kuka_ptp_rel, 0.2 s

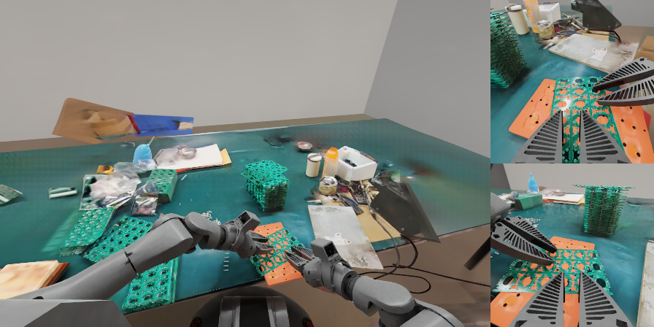R joints -116 -32 -7 -121 17 -23 9, 213 -133 32, 75 42 -51, 50 -87 3, 26. L joints 70 38 43 -111 -22 42 -20, 243 -54 33, 39 -65 -65, -87 -49 -3, 30. Base. Camera -237 27 654, 86 0 -50, 0 -100 0

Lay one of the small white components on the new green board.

R: PTP_REL {A1 -0.25, A2 -0.49, A3 1.64, A4 -3.10, A5 0.88, A6 -2.68, A7 -0.01}
R: GRIP(26.6)
L: PTP_REL {A1 -1.11, A2 0.82, A3 -0.92, A4 -3.07, A5 -0.91, A6 4.45, A7 -0.53}
L: GRIP(31.2)
